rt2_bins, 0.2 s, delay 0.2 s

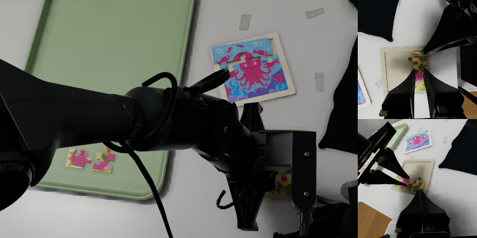R 155 -68 15, 66 46 -59, 30 -88 -36, 0. L 179 -22 25, -1 -35 -94, -100 4 0, 15. Camera 1 0 709, 36 15 -92, 6 -99 -14

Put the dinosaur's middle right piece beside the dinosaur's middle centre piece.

0 128 128 128 128 128 128 255 128 128 127 128 128 128 221
